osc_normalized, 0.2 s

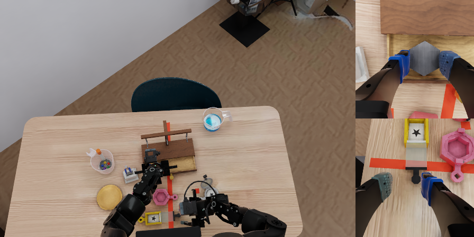R 163 -42 73, -4 71 -71, 100 4 -1, 37. L 374 53 38, 47 4 -88, 9 -100 1, 38. Camera -29 -26 1299, 44 -2 -90, -6 -100 -1

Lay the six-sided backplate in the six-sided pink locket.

[0.000, 0.000, 0.000, 0.000, 0.000, 0.000, 0.24, 0.007, -0.003, 0.011, 0.005, -0.003, -0.001, 0.31]
